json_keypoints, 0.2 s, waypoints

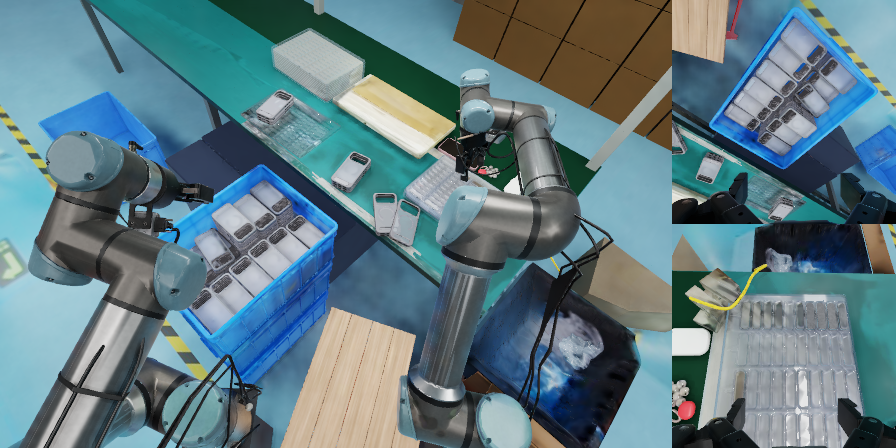R 719 -386 148, -24 -25 -94, -73 68 1, 87. L 373 356 420, 48 -2 -88, 2 100 -1, 88. Camera -82 48 1039, 55 0 -84, 3 -100 3
{"right": {"points": [747.8, -355.9, 261.0, 758.2, -422.2, 147.9, 679.9, -349.2, 148.7]}, "left": {"points": [314.7, 358.6, 525.6, 373.8, 409.9, 419.9, 371.4, 302.4, 421.1]}}

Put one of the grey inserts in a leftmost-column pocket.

{"right": {"points": [685.0, -449.1, 204.7, 695.9, -515.6, 92.0, 617.6, -442.6, 92.1]}, "left": {"points": [314.7, 358.7, 525.6, 373.8, 410.0, 419.9, 371.4, 302.4, 421.1]}}
